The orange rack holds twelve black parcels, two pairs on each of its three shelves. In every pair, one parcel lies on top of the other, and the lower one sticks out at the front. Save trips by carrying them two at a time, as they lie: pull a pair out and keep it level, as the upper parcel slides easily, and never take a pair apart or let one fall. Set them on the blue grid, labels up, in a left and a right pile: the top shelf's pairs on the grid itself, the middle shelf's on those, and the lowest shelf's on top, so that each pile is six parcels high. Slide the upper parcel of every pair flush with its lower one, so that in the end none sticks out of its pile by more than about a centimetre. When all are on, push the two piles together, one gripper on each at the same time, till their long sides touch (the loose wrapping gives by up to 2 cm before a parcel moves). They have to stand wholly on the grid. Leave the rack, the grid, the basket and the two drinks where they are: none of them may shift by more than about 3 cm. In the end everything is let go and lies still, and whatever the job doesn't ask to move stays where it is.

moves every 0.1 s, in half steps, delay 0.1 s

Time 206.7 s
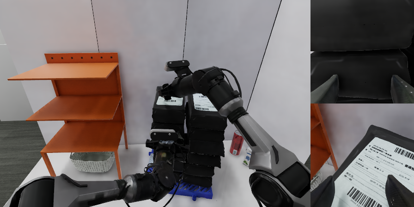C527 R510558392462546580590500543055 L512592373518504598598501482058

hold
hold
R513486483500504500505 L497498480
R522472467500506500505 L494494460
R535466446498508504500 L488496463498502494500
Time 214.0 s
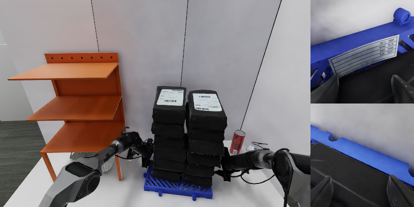C527 R568653389461575554485552416059 L498655400546583531515458589058

L504502498
hold
hold
hold
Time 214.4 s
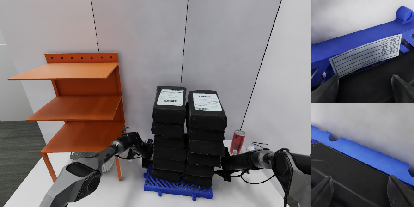C527 R568653389461575554485552416059 L498655400547583530515458590058

hold
R490500502 L506500498
R480500503 L512498497
R472500505 L516500497
R468500507 L520500495
R474500507 L520502493
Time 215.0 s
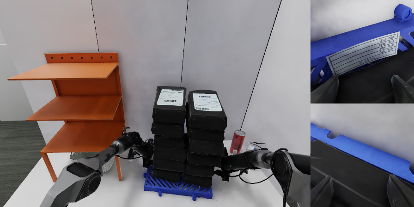C527 R566653390461575553485552416059 L499655400548582531515458589058

R478500507 L520502491
R482500507 L525502489
R482500507 L527502489
R478498505 L529502487
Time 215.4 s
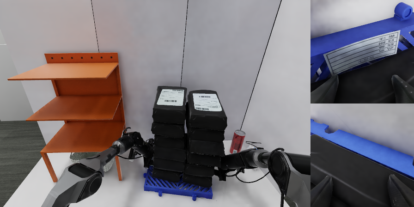C527 R564653390461575553485552416059 L500655401547582531513458590058

R474498505 L531502485
R470498505 L533502485
R466498504 L535500484
R462498502 L531502483
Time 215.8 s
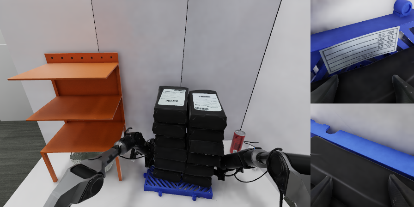C527 R563653391463576554485552416059 L501655401547583532514458590058

R462498502 L525502485
R466498500 L523500485
R472498501 L521502485
R474498499 L521502487
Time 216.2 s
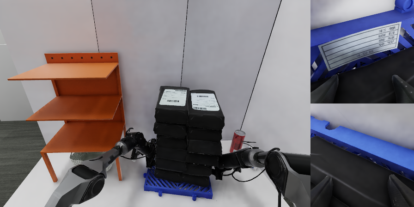C527 R561653391463576554484553416059 L502655400547583531514458590058

R476498499 L521502487
R476498499 L519500487
R476498499 L512500491
R480498499 L506500494
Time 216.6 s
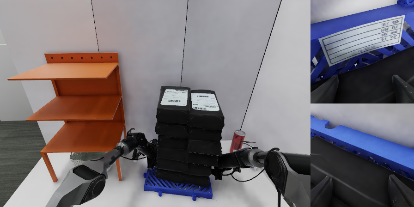C527 R561653392463576554484553416059 L504655400547583531514458590058

R480498497 L506500494
R482498497 L506500494
R482498497 L506500496
R484498497 L506500496
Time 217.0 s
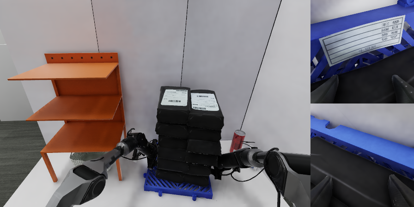C527 R560653392464575555483553417059 L504655399546583531514458590058

R484498497 L504500496
R484498495 L504500496
R484498497 L504500496
R484498497 L504500496
R484498497 L504500496
R484498495 L504500496
R484498495 L504500496
R484498495 L504500498
R484498495 L504500498
R484498495 L504500498
R484498497
R484498495
R484498495
R484498497
R506498492 L492500500
R525498489 L482500501
R537498488 L476500503
R535498490 L476498505
R544500492 L472496509
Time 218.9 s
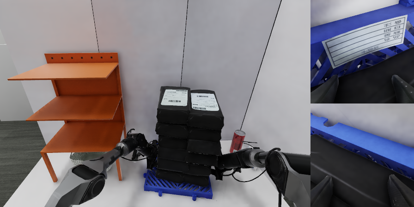C527 R560653391460575553485552416059 L504656399547583530518458589058

R554502494 L469494511498494498500
R556502495500504494500 L465494514498492498500
R562504497500506494500 L463494516498492498500
R562504499502508492500 L461492518498492498500
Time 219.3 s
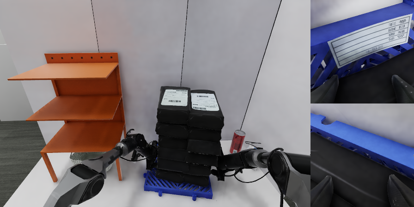C527 R562652389457574552486551415059 L503656397547583529519458589058

R562504499502508492500 L459492520500490498500
R562504499502508492500 L457492522500490498500
R560504499500508494500 L455492524500490498500
R554504498500508494500 L457492526500488498500
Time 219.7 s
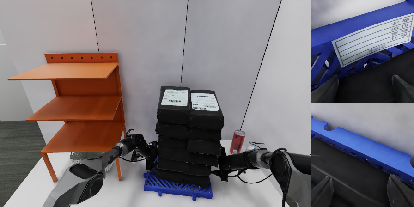C527 R564652389457574552487552416059 L503656396548583528520459589058

R548504500500508494500 L457492528500488498500
R546504500500508492500 L457492528500486498500
R544504500500508492500 L457492528500486498500
R546506500500508492500 L457492528500486500500
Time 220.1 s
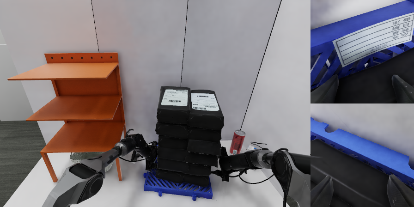C527 R565652389457574552487552416059 L503656396548583527520459589058

R544504502500508492500 L459492528500488500500
R538504502500508494500 L467492525502490500500
R524502503500506496500 L477494519502494500500
R514500503 L490494510
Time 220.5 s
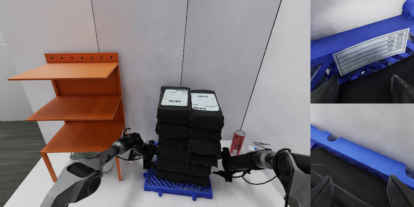C527 R570653389460575553486552416059 L498656399547583529516459590058

R506500502 L498498504
hold
hold
hold
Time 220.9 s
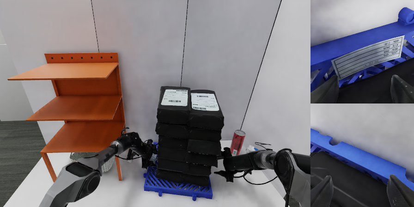C527 R571653389461575553485552416059 L498656400547583530515459590058

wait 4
R502498494500504494500 L500500498504498506500
R503496486499508488500 L498498498508494510500
R502490466497514482500 L496498498509492514500
R498484450495520480500 L494500494509492516500
R493476432495520478500 L488500491509492518500
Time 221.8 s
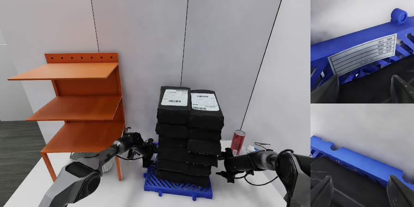C527 R573652385471578555482552417059 L498654400541584536515455588058

R494472422495518478500 L485498487509490518500
R495476436497512482500 L486498489505492514500
R495478434499508482500 L489492487505492512500
R495476428501504482500 L487490483503494512500
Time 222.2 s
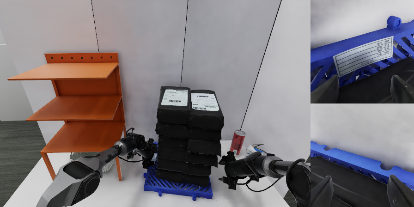C527 R572648375484582555480552417059 L496653399533585541516452586058

R495480436501502484500 L489492483504496510500
R495478434503502484500 L489482475504496508500
R491478428505502484500 L487472467506494506500
R487478427507506488500 L486460457506496504500
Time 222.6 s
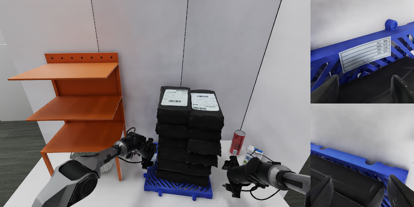C527 R572643363494583556483554418059 L494649395527585545516450585058

R483480435508508494500 L488452453508496500500
R480484453508512502500 L490448446510502496500
R478488465506514508500 L491448442512508495500
R485494481504510506500 L491452436514514493500
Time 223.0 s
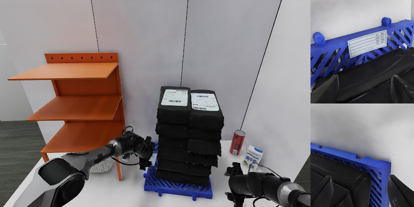C527 R570640354498581559478557421059 L493639387528582550515445582058

R490498490 L491456432516518491500
R494500494 L496474452510512494500
R494500494 L496482454508508494500
R494500494 L494488452506506496500
